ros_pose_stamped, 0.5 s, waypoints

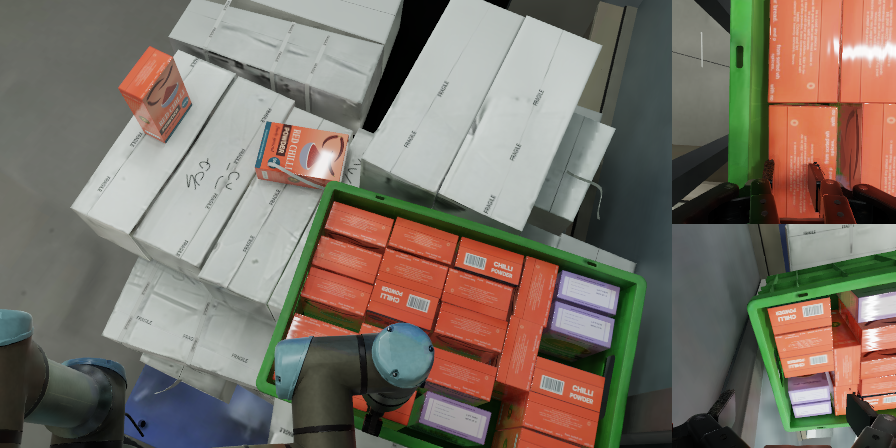R 373 -375 430, 47 -1 -88, 2 100 1, 88. L 354 -50 216, -10 -1 -100, 98 17 -10, 31. Camera 244 -30 1271, 31 17 -93, 47 -88 0
right_pose: {position: {x: 0.3730, y: -0.3753, z: 0.4301}, orientation: {x: 0.013, y: 0.970, z: 0.000, w: 0.243}}
right_gripper: {position: 0.0876}
left_pose: {position: {x: 0.3537, y: -0.0498, z: 0.2164}, orientation: {x: -0.642, y: -0.765, z: 0.034, w: 0.034}}
left_gripper: {position: 0.0305}

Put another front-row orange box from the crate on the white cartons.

left_pose: {position: {x: 0.3548, y: -0.0487, z: 0.2097}, orientation: {x: -0.642, y: -0.765, z: 0.033, w: 0.035}}
left_gripper: {position: 0.0303}
